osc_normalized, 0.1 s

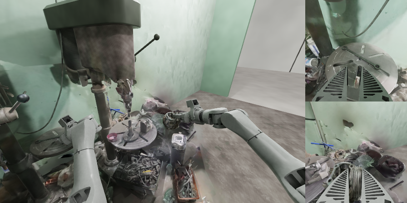R 766 -147 105, 80 39 -45, 43 -90 -2, 35. L 590 549 36, 34 75 -56, 91 -41 0, 37. Base. Camera 29 25 546, 91 -1 -42, 0 -100 1

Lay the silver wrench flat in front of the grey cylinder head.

[0.000, 0.000, 0.000, 0.000, 0.000, 0.000, 1.00, 0.033, 0.013, -0.002, -0.001, 0.001, 0.010, 0.26, 0.000, 0.000, 0.000]
